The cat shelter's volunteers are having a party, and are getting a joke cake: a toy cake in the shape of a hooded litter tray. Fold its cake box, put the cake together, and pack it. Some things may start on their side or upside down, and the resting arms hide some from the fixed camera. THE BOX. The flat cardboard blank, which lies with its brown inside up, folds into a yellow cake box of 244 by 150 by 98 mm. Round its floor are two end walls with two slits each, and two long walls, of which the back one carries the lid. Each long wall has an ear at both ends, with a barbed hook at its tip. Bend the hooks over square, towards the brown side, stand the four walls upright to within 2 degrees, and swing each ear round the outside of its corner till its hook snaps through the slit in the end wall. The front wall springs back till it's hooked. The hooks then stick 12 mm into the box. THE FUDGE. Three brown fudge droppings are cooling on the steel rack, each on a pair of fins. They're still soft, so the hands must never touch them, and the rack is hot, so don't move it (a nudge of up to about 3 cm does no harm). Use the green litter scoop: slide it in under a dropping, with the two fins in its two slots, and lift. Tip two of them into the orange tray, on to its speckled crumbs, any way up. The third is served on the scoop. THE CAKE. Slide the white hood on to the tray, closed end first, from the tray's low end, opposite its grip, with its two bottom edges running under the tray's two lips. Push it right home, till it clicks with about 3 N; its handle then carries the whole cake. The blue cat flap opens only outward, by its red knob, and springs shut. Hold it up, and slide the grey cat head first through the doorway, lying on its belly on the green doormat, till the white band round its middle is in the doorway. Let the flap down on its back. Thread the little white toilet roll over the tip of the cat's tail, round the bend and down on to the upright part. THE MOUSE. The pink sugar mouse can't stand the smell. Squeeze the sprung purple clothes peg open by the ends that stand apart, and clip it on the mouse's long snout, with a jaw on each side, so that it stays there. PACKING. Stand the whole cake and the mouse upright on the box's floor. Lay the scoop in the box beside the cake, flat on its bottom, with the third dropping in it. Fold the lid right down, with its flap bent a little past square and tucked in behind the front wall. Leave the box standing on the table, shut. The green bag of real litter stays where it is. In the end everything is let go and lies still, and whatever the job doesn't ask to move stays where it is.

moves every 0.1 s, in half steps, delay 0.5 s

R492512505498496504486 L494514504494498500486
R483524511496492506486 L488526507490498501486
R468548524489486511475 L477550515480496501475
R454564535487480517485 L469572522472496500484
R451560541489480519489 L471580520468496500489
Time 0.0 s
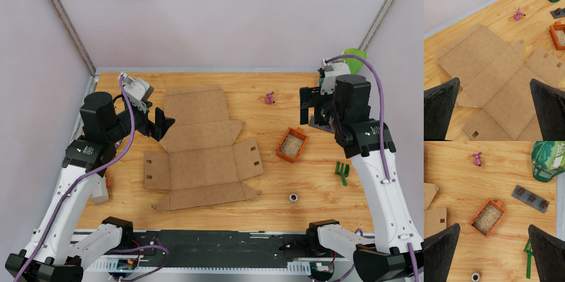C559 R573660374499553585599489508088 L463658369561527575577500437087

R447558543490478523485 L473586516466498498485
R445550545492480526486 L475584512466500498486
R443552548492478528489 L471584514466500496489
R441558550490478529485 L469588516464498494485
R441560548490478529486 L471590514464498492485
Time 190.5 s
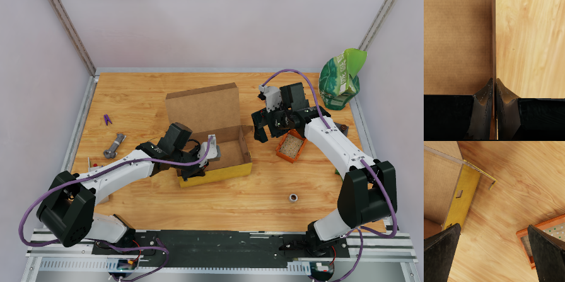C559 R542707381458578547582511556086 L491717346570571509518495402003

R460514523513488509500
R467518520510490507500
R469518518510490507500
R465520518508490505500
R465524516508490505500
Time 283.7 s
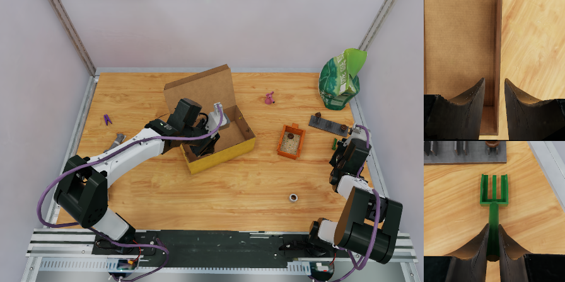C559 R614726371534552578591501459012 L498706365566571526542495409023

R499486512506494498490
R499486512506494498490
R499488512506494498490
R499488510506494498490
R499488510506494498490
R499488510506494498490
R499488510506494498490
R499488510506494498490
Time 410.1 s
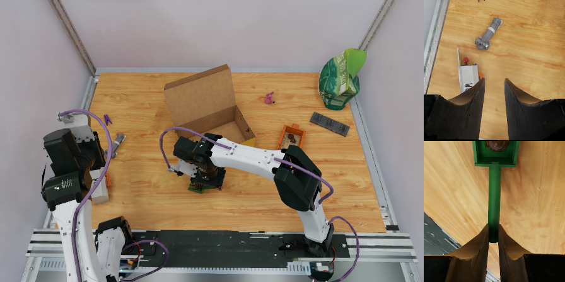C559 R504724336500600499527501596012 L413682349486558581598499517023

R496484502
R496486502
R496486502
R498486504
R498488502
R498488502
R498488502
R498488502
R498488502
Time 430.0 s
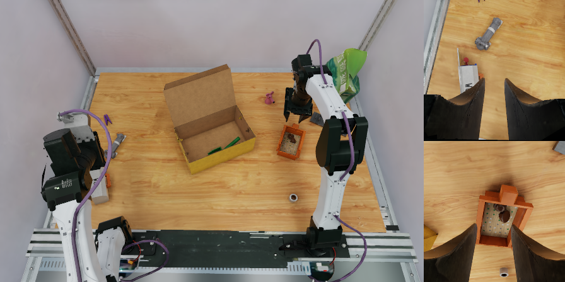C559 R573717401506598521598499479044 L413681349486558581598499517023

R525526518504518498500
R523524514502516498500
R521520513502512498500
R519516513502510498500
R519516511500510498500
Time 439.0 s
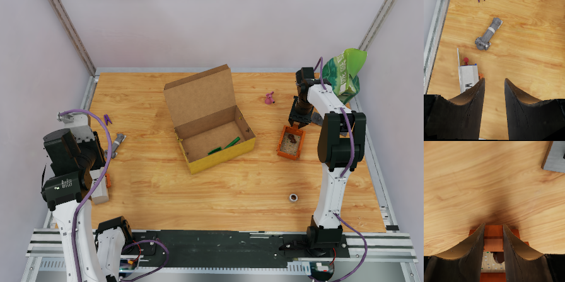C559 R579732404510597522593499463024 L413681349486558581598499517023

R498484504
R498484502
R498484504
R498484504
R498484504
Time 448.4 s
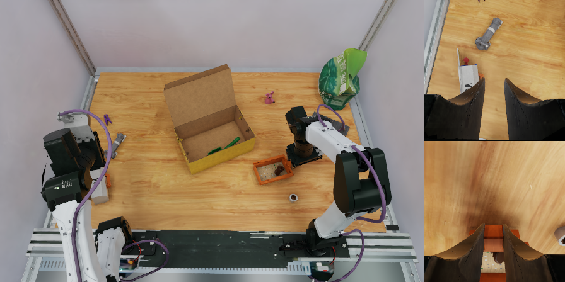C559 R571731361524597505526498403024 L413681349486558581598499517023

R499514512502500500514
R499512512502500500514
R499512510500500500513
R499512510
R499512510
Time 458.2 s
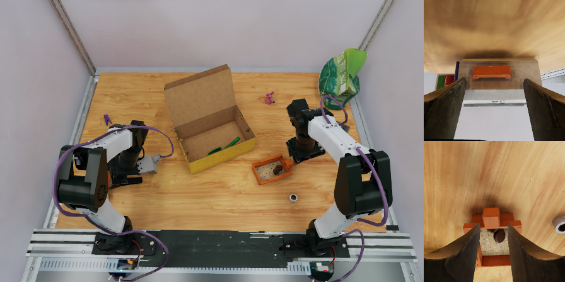C559 R571723362524597506526499403036 L408729346459590485531498405071

L499514508506498494500
L500512506504496494500
L500510506504496494500
L502508506504496494500
L502508506504498494500
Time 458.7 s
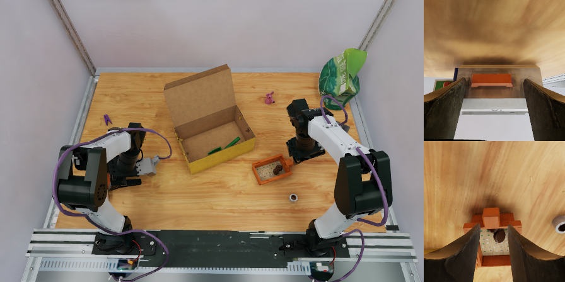C559 R571723362524597506526499403036 L407731345460590486531498405071

L502508506504498494500
L502508506504498494500
L502508506504496494500
L502506506504496494500
L502506506504496496500
L504504504
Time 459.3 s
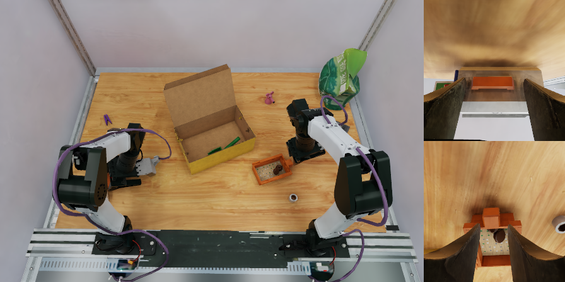C559 R571723362524597506526499403036 L406732346460590486530499405071

L504504504
L504504504
L504504504
L504504504
L504504504
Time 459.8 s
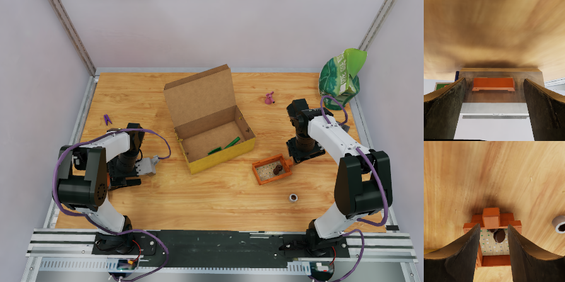C559 R571723362524597506526499403036 L406732346461591486531499405071

L502504502
hold
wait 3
L498500498500500500460
L500500498500500500460
L500500500500500500460
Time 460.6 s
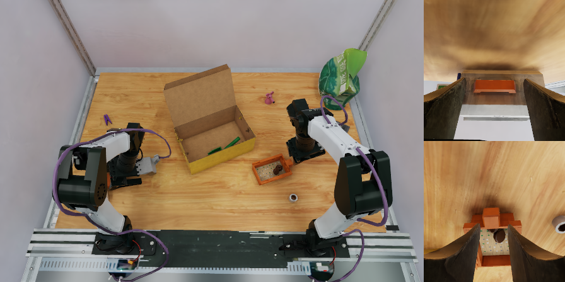C559 R571723362524597506526499403036 L407733346462591487531500405071

L500500500500500500460
L500500500500500500460
L500500500500500500460
hold
hold
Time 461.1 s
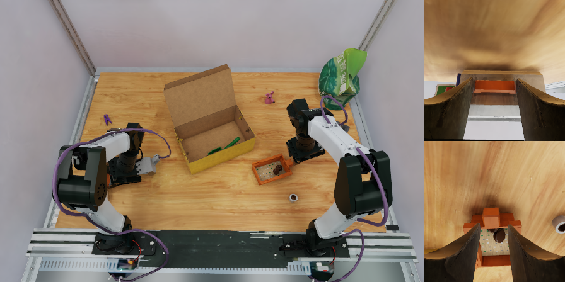C559 R571723362524597506526499403036 L407733346462592487531500405052

L500496500
L500492500
L500484500
L500476500
L500474500
L500470500
L500470502
L500472504
L497472508
L497472510
L497472510
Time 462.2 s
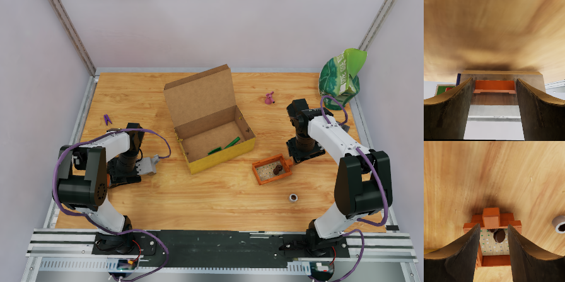C559 R571723362524597506526499403036 L407733346462591486531498405052

L497472510
L497472510506500502490
L497474510506500502490
L497476510
L498482506
L498482506
L498482506
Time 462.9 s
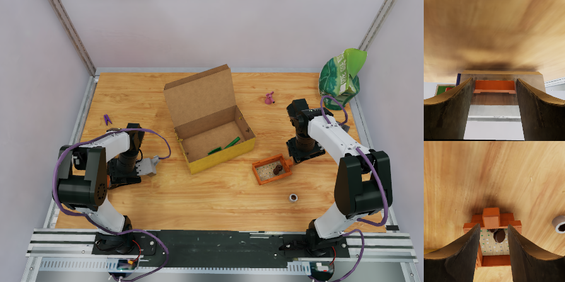C559 R571723362524597506526499403036 L407732345463591485532497405052

L498482506
L497484508
L497484508
L497484508
L497484508
L497484508
L497484508
L498488504
L498492502
L496496498
hold
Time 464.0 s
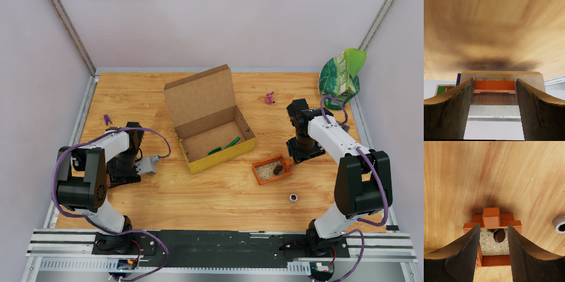C559 R571723362524597506526499403036 L407731346463592485532498405052

hold
hold
hold
hold
hold
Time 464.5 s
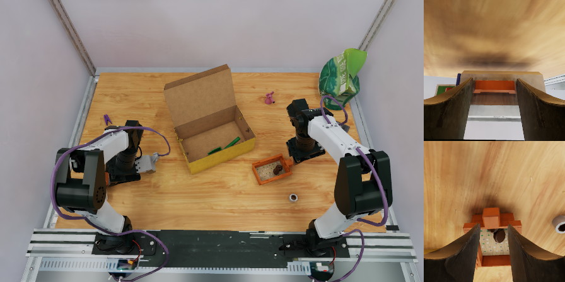C559 R571723362524597506526499403036 L407729346463592487532499405052

L498486500
L498474500
L498464500
L500458502
L508464497502498496490
L518470493505496492490
L541470487511492485490
L563466486518488477490
L585466487526484468490
L599470486529482462490
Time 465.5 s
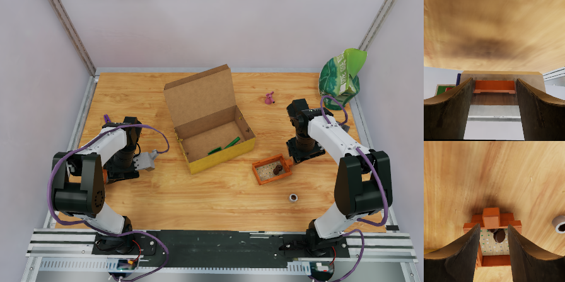C559 R571723362524597506526499403036 L407724347462592488532501405052

L605478487531480458490
L607484487529478458490
L609490489529476456490
L609494491531476456490
L609496491531476456490
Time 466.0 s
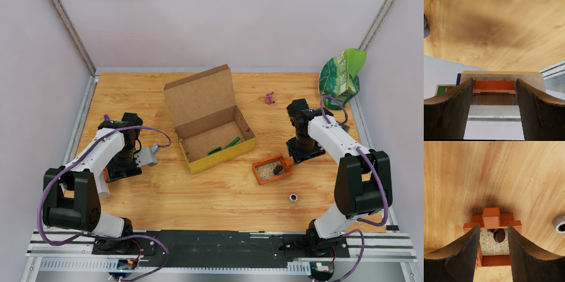C559 R571723362524597506526499403036 L413716346469595498537510408052

L609500491531476456490
L609506495531476456490
L610508499533476456490
L612508503533474454490
L614506507535474454490
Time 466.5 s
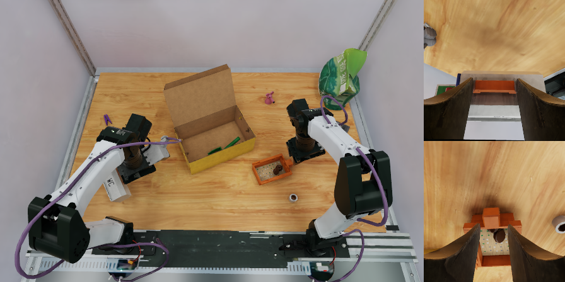C559 R571723362524597506526499403036 L431709342490598519551521416052

L611504513537472454490
L609502515539472454490
L611500517541470455490
L611498519543470453490
L613496521543468451490
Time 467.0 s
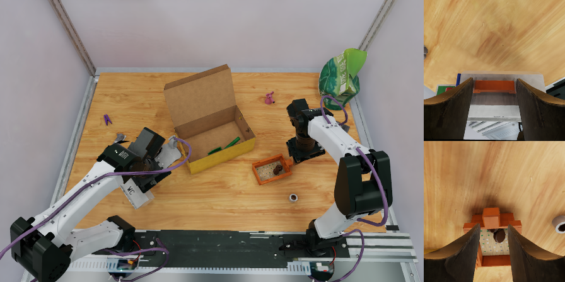C559 R571723362524597506526499403036 L447708338508593536563524426052

L613496521543468451490
L613492521543466449490
L615494519543466449490
L615498517543468449490
L613500515544468447490
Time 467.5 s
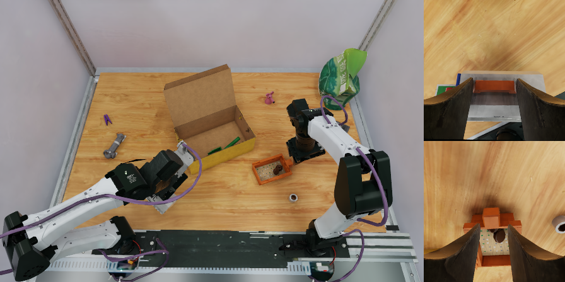C559 R571723362524597506526499403036 L462709336518582554573525437052

L609500513544468447490
L601498513542470447490
L583494513535474452490
L569496513531478456490
L557496510527482462490
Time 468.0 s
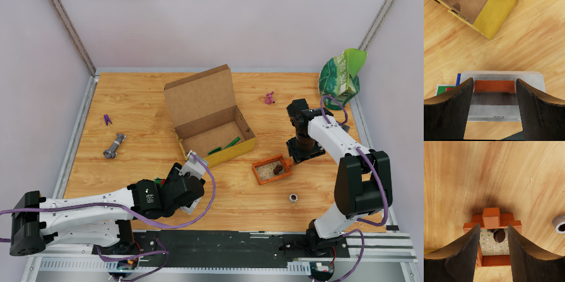C559 R571723362524597506526499403036 L480711335525562574586521453052

L552502505524484467490
L546504501520488473490
L538504500516490475490
L530502502513492479490
L526502500511492479490
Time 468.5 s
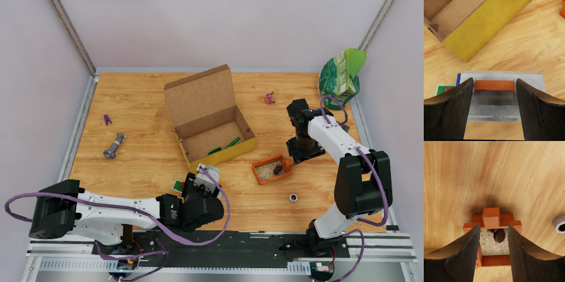C559 R571723362524597506526499403036 L493712336526542587594512467052

L526508498511494483490
L526512496511494483490
L524512496511496485490
L518508497509496487490
L514504497507496488490
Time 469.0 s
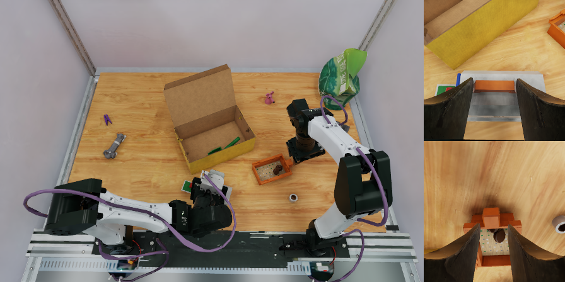C559 R571723362524597506526499403036 L498713336525534591596507471052

L510504499505498490490
L508506497505498492490
L508506497505498492490
L508508497505500492490
L508508497505500492490
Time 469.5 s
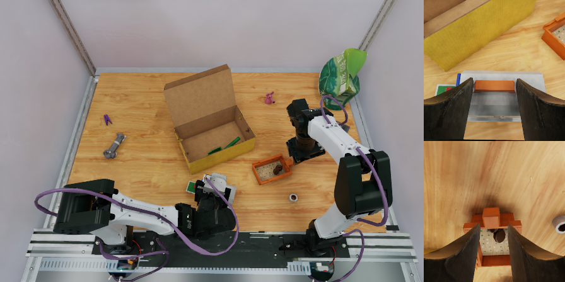C559 R571723362524597506526499403036 L501714336524529593596504474052

L508508497504500494490
L506510494504500494490
L506510496
L506510496
L506510496
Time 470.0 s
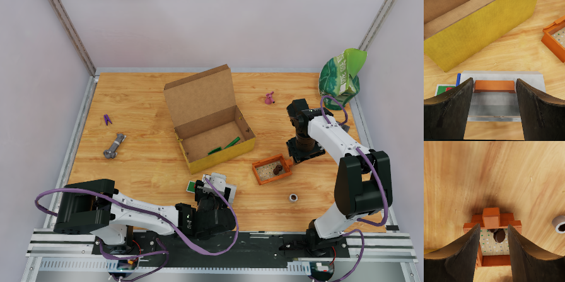C559 R571723362524597506526499403036 L501714336524528593597503475052

L504512494
L504512496
L504512496
L504512496
L504512496
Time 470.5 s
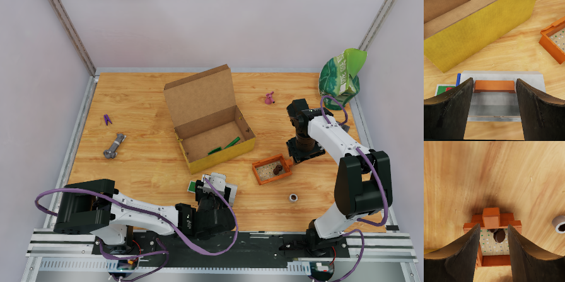C559 R571723362524597506526499403036 L502713336524528593597501475052

L504512494
L504510496
L506502496
L506496498
L506496500
L506502498
L506508498
L504518498
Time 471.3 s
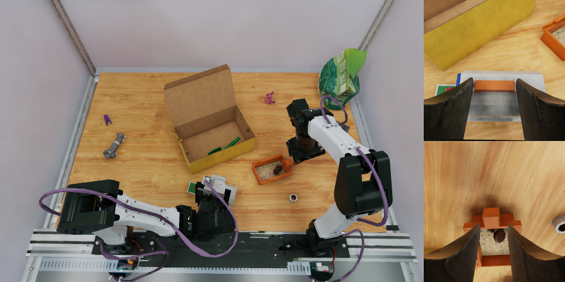C559 R571723362524597506526499403036 L501715336524527593597502474052

L504524498
L506520498
L508516499
L510512499500500494490
L508514499500500494490
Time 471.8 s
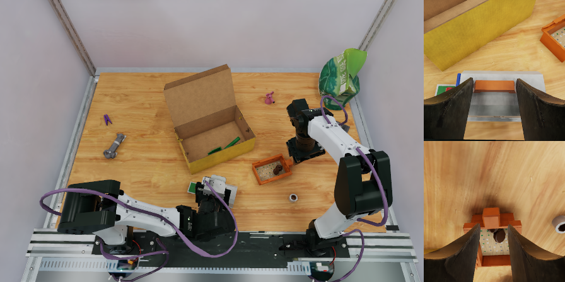C559 R571723362524597506526499403036 L501716336524527593597502475052

L508514499
L508514499500500494490
L506514498
L504516498
L502514498
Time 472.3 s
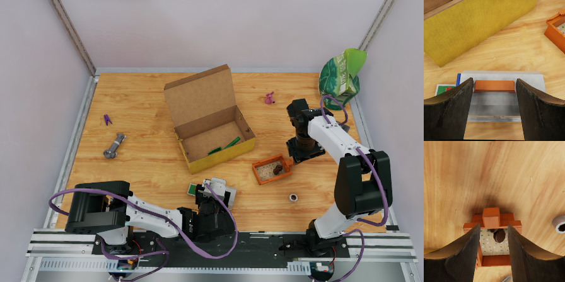C559 R571723362524597506526499403036 L501720336523527593597503475052

L500514496
L500514496498504500514
L500514496498504500512
L500512496498504500512
L504510496
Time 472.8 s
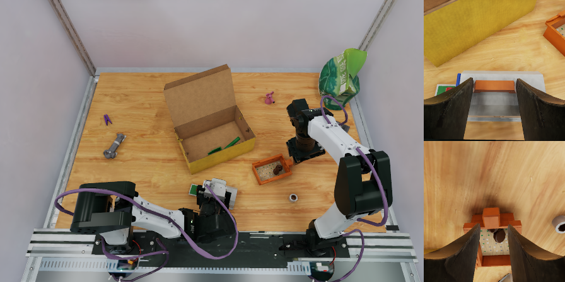C559 R571723362524597506526499403036 L502721336523526594597501476052

L506508496
L506508496
L504508496
L504510496
L504508496
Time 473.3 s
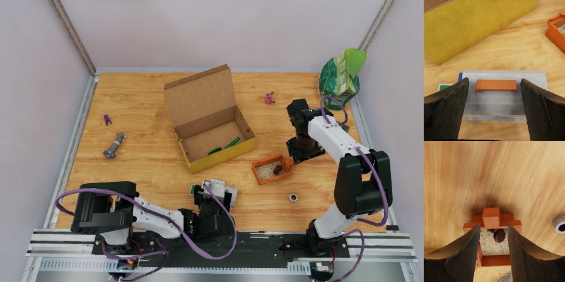C559 R571723362524597506526499403036 L501722336523525594597501476063

L504508496
L504508496
L504508496
L504508496
L504508496
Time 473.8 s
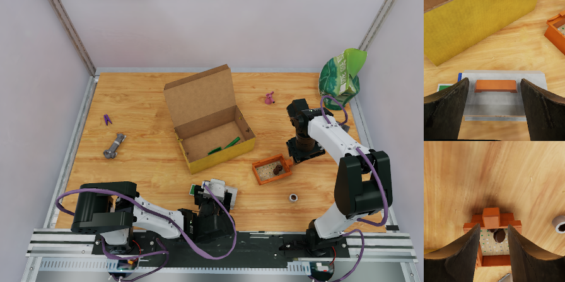C559 R571723362524597506526499403036 L501722336523525594597500476063

L504508496
L504506496
L504506496
L502504496
L502504496
L502504496
L502504496
L502504496
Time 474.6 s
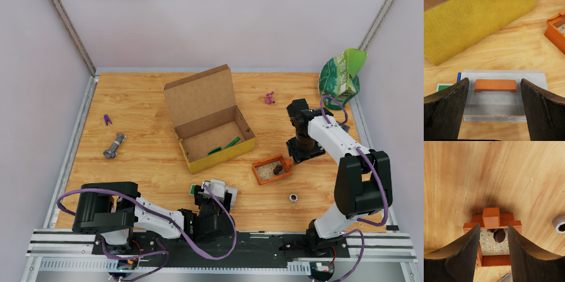C559 R571723362524597506526499403036 L502722336523525594597500476063

L502504496
L502504498
L502504498
L502504498
L501498492
L499492486
L494478474
L490464463
L489454459
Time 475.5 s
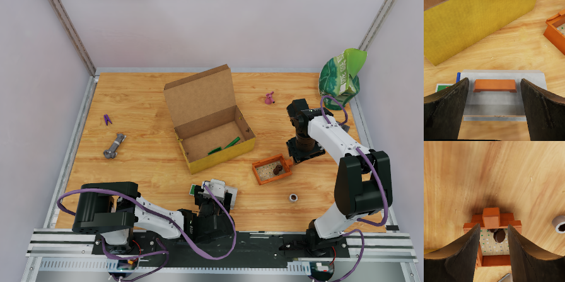C559 R571723362524597506526499403036 L502722336524525594597500475063

L488442465
L489446483500492500500
L484454499500492504500
L483458513493496514495
L485458515487504521495
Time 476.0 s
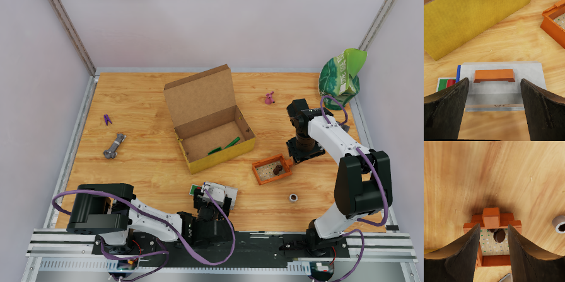C559 R571723362524597506526499403036 L501722331527527592596502472063

L493456516478512527493
L495458518474516532500
L493468516472522536494
L493474512469528538500
L491478507470532536494
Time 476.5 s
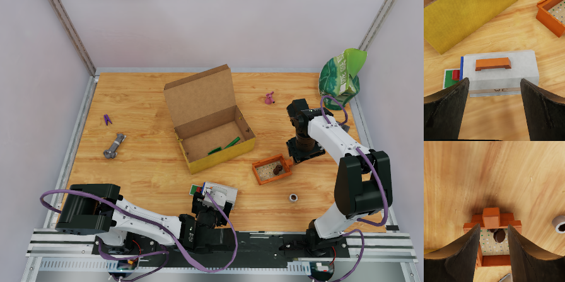C559 R571723362524597506526499403036 L500718326527533590595507469061

L493476508470536532500
L496474506468538526494
L498474506468542524500
L500472506469544518494
L502472506471548514500
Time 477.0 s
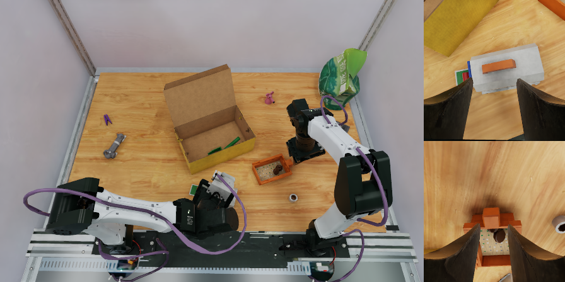C559 R571723362524597506526499403036 L499714329528553580588518457053

L504472504471550508494
L506470504472552504500
L510466505474554496494
L512464505477556490500
L512466503479558485494
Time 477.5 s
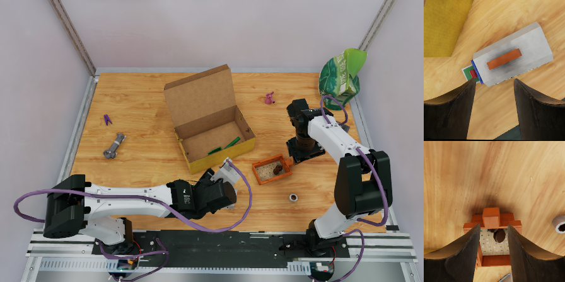C559 R571723362524597506526499403036 L497714331531573560573522435045

L514464503481560481500
L516464503486560475500
L518464505488560469500
L518464505490558463500
L518468503493556459500
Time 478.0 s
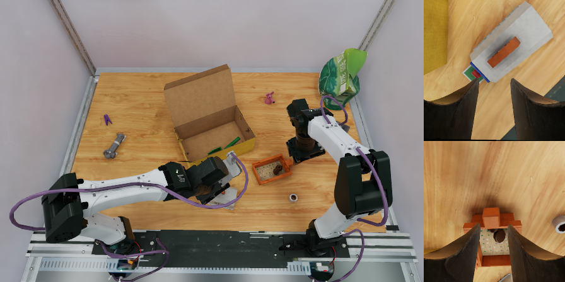C559 R571723362524597506526499403036 L495715332540585535551511415038

L518472503497556456500
L516478501499554454500
L518480501503552450500
L518480503505550446500
L520484503509546447500
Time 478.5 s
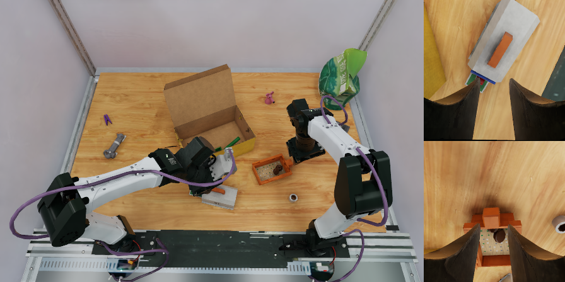C559 R571723362524597506526499403036 L494715334554583510524496403035

L520488503509542447500
L520488503509532456500
L518486501506526462500
L516484503508522466500
L514482503506516474500
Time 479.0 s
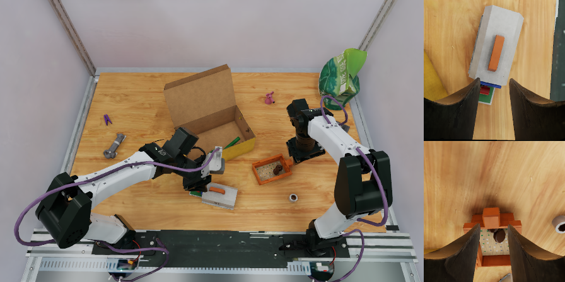C559 R571723362524597506526499403036 L494716336573568490494491401035

L510484503503510480500
L510484503501506486500
L508484503499504488500
L506486502499502490500
L504488502499502492500
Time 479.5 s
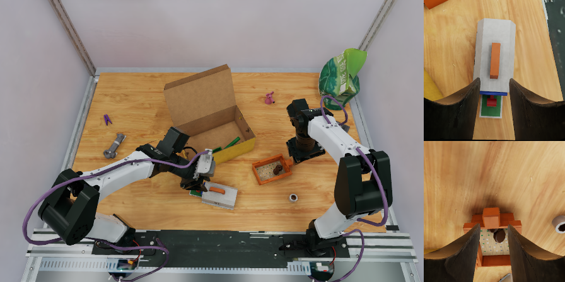C559 R571723362524597506526499403036 L495717336581556481480497402035

L504488502499502492500
L502488502499502492500
L502488502497502492500
L502488502497502492500
L502488502496500494500
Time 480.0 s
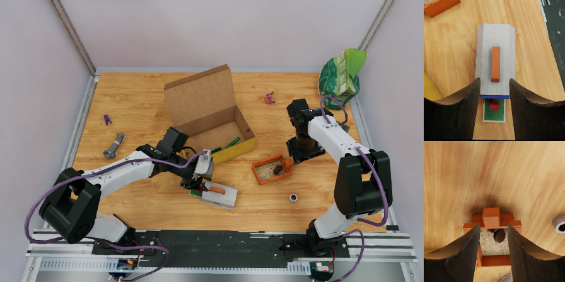C559 R571723362524597506526499403036 L496716336582553480477499403035

L502490502496500494500
L502490502496500494500
L502490502496500494500
L502490502496500494500
L502490502496500494500
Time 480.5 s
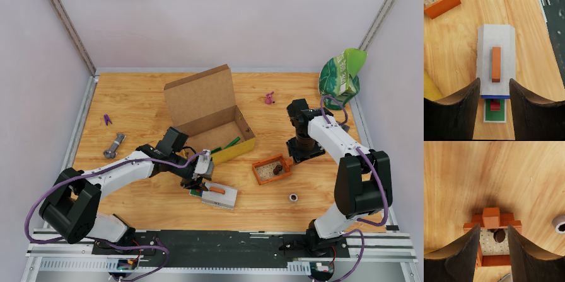C559 R571723362524597506526499403036 L496716336583553480476500403035

L502490500496500494500
L504492500
L504494500
L502496500
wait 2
L504502498
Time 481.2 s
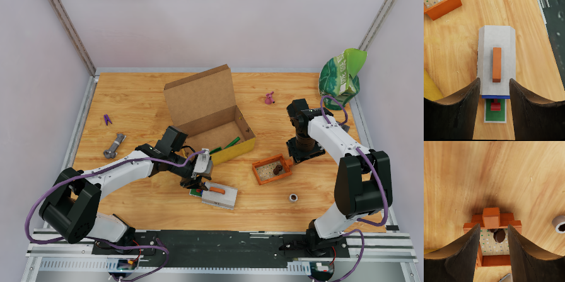C559 R571723362524597506526499403036 L496716336584551479476499403035

L508506497
L518514493
L527524488
L531528488
L535528488500500500500
L530524496
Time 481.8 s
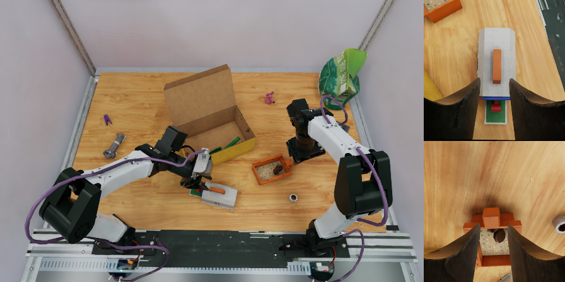C559 R571723362524597506526499403036 L496715337584550479476500403035

L526520504
L522518505504496500500
L520516507504496502500
L516514505504496502500
L512512503504496504500
